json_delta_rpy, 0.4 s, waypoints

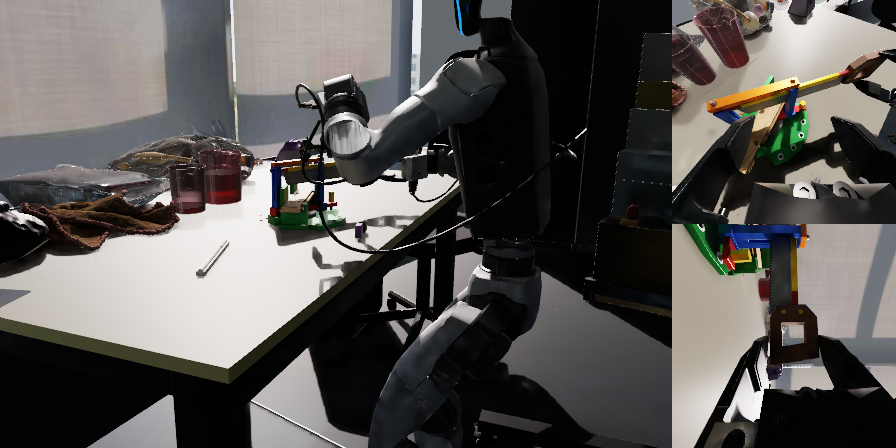R 273 -145 102, 97 25 0, -1 0 100, 52. L 300 24 127, 56 -59 -58, -72 -69 0, 81. Camera -254 1065 312, 44 -86 -26, -89 -46 0

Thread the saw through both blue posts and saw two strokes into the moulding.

{"right": {"position": {"x": 2.0, "y": 2.3, "z": -0.8}, "rotation": {"roll": 0.0, "pitch": 0.3, "yaw": -0.4}, "grip": 0.14}, "left": {"position": {"x": 0.0, "y": 0.1, "z": 0.2}, "rotation": {"roll": -0.1, "pitch": 0.0, "yaw": 0.0}}}
